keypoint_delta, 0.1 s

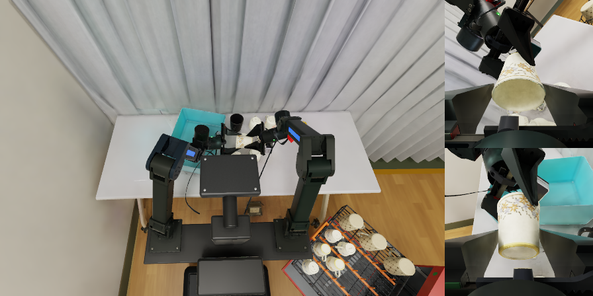R 109 797 452, -85 53 2, 12 15 98, 55. L 76 798 453, 97 17 17, -3 78 -63, 64. Camera 993, 0 88 47, 100 0 0

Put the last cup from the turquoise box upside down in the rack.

R500500500505506540495494460 L500500500499516487501484513
